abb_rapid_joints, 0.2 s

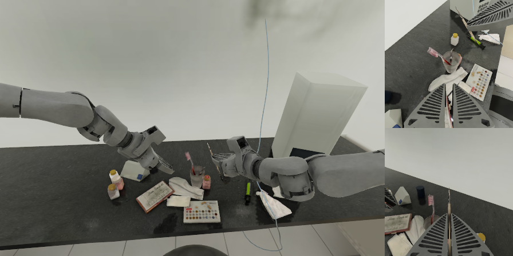R joints 32 -69 -141 -139 77 3 -40, 400 -63 207, 76 43 -49, 53 -84 9, 4. L joints -51 68 140 -122 -81 31 -9, 358 125 172, 31 -48 -82, -84 -54 0, 15. Base. Camera -116 26 650, 86 1 -50, 2 -100 1
T_ROB_R: MoveAbsJ [31.6,-69.0,-140.8,-139.0,76.8,2.9,-40.4], vmax, fine, tool0;
T_ROB_R: g_MoveTo 4.5;
T_ROB_L: MoveAbsJ [-51.5,68.4,140.5,-122.2,-80.9,31.2,-8.8], vmax, fine, tool0;
T_ROB_L: g_MoveTo 15.4;
Set_base [0.0,0.0,0.0];

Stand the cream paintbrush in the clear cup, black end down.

T_ROB_R: MoveAbsJ [25.3,-64.4,-138.9,-136.5,69.2,11.2,-44.7], vmax, fine, tool0;
T_ROB_R: g_MoveTo 0.0;
T_ROB_L: g_MoveTo 15.0;
Set_base [-0.2,0.0,0.0];
